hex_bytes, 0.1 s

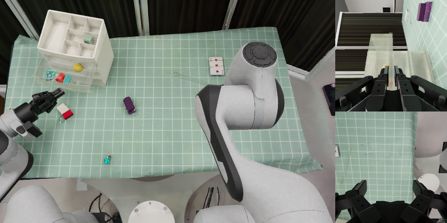R 191 854 339, -1 100 3, 2 3 -100, 85. L -388 1022 467, 78 0 62, 1 100 0, 10. Camera 1161, 1 93 36, 100 -1 0

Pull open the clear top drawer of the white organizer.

80080080080080080000281E8017DA800800800FF5
